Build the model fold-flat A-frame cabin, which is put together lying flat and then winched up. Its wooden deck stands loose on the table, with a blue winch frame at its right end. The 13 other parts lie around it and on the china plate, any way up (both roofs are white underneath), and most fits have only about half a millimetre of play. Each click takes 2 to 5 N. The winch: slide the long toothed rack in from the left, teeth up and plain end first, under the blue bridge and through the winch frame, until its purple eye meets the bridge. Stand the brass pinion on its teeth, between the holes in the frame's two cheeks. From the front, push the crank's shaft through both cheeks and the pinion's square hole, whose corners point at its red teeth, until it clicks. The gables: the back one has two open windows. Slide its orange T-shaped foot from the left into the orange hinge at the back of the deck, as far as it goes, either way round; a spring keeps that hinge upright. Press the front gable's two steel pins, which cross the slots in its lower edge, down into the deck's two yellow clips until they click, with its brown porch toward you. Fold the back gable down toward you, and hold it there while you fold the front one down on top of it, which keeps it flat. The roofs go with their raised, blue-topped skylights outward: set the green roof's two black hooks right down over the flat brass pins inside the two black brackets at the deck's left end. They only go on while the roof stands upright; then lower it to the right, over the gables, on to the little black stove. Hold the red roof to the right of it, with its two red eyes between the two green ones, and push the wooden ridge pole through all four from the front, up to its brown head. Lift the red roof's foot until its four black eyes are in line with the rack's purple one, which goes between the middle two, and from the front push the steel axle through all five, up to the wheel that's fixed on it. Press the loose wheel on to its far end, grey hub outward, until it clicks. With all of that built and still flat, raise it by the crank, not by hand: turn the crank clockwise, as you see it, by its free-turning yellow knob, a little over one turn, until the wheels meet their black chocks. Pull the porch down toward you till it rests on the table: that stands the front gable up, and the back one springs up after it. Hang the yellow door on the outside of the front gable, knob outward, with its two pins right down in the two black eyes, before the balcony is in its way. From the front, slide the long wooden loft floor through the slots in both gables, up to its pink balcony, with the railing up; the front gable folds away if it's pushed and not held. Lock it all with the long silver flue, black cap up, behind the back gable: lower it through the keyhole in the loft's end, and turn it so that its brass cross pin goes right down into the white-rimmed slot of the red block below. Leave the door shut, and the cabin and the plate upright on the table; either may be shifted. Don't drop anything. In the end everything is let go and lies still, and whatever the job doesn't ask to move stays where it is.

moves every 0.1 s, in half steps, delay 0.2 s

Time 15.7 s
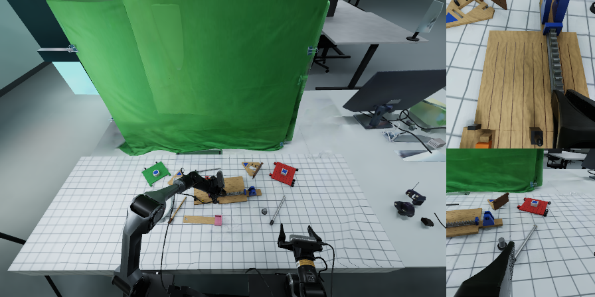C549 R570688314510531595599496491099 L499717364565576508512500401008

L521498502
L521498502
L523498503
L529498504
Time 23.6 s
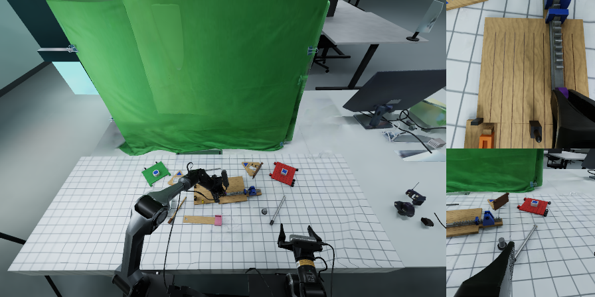C549 R570688314510531595599496491099 L499717364550586505512499401010

L564498506
L563498505
L558498505
L556498504
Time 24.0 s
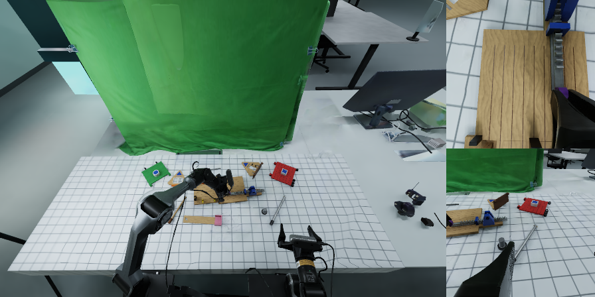C549 R570688314510531595599496491099 L505717365549587505512499401010

L556498504
L555498503
L542498501
L538498501
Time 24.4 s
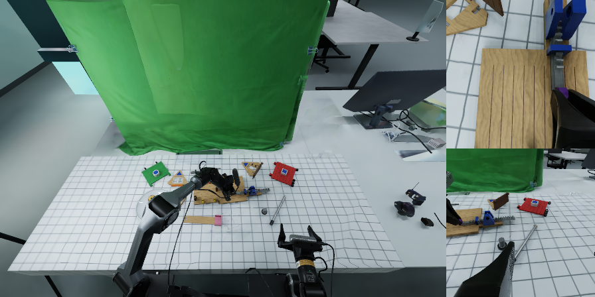C549 R570688314510531595599496491099 L512717365549587505512499401010

L535498502
L536498500
L536498500
L540498501503500495491
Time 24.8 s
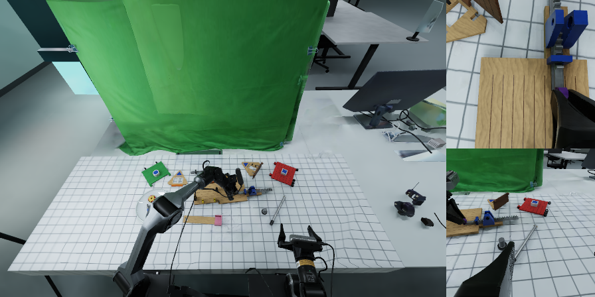C549 R570688314510531595599496491099 L515717366548588504511498401010

L536498500503502495491
L536498500
L534498500
L530498499
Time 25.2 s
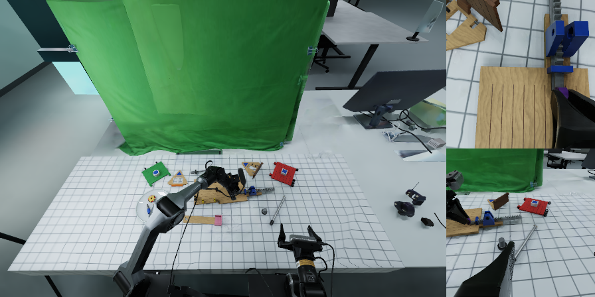C549 R570688314510531595599496491099 L518717366548587504511498401010

L525498499
L521498498
L519498498
L519498498
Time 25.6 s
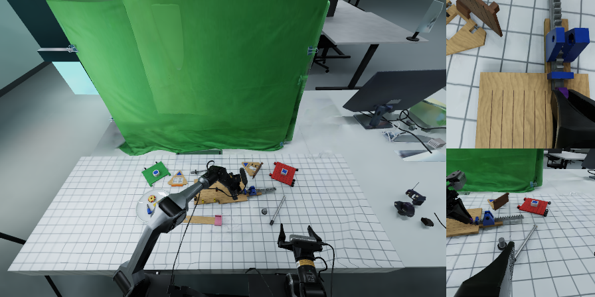C549 R570688314510531595599496491099 L519717367549587504511498401010

L519498498
L517498498
L514498498
L512498499
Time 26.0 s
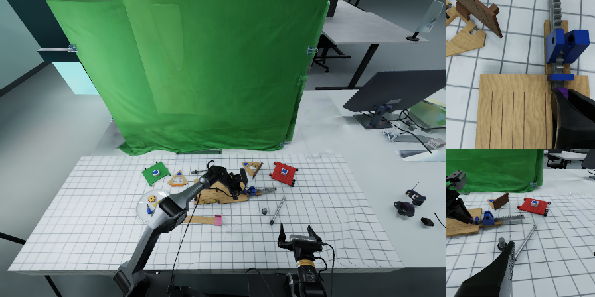C549 R570688314510531595599496491099 L520717367549587504511498401010

L510498498
L508498497
L507498499
L507500499
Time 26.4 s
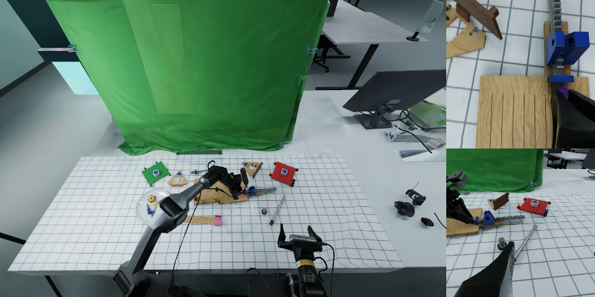C549 R570688314510531595599496491099 L521717367549587504511499401010

L505498498
L505500498
hold
hold
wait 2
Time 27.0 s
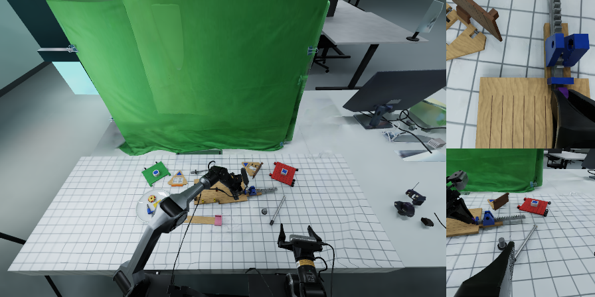C549 R570688314510531595599496491099 L521717367549587505511499401010

L501500498500500500514
L501498498500500500513
L496500498500500500509
L487504500
L482508504499500506500
L479508505499500506500
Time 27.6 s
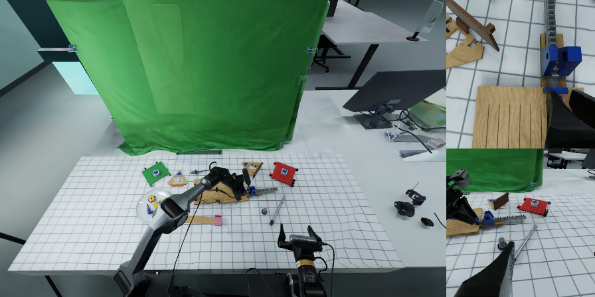C549 R570688314510531595599496491099 L524716366552585505511499401021

L481506506
L482506504
L487504503
L490504502
L495502502
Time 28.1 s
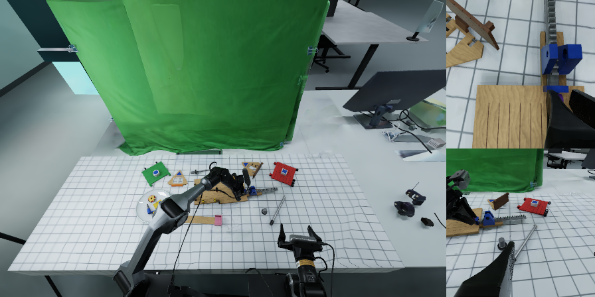C549 R570688314510531595599496491099 L524717366551586505511500401021

hold
hold
hold
hold
